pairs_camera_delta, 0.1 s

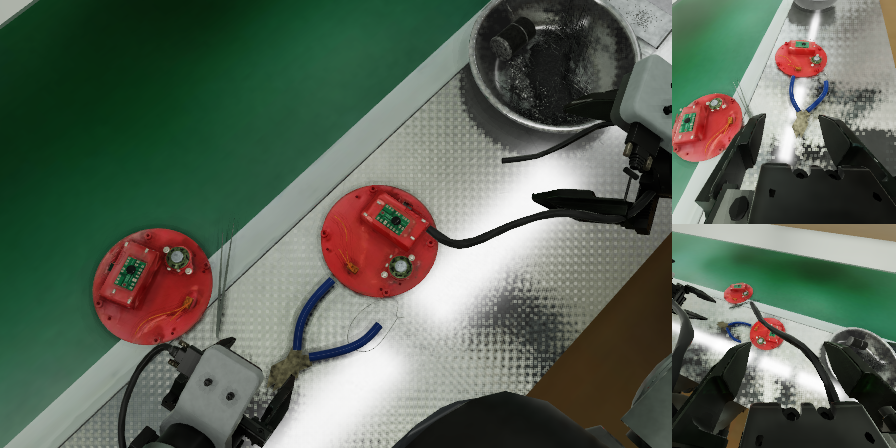R 185 -58 572, -75 -10 65, 41 -85 34, 82. L -72 132 649, 41 -45 79, 84 52 -14, 60. Camera 729, 0 -32 -95

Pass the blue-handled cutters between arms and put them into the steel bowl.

L: position x=+12 y=-3 z=+10 rotation rx=-2.4 ry=+1.8 rz=+4.1 grip=-1
